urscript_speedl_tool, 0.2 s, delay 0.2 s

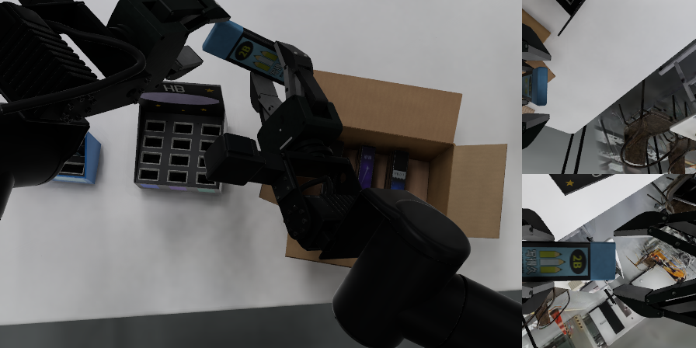R 19 573 273, -27 23 93, 54 -77 35, 46. L -62 520 287, 52 69 50, 52 -72 46, 59. Camera 803, 0 97 24, 100 0 0

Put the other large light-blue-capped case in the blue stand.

speedl(in_tool([-0.001, -0.002, 0.000, 0.00, 0.00, 0.00]), a=5) # right
rq_move(179) # right
speedl(in_tool([0.003, 0.004, -0.006, 0.01, 0.00, -0.01]), a=5) # left
rq_move(178) # left
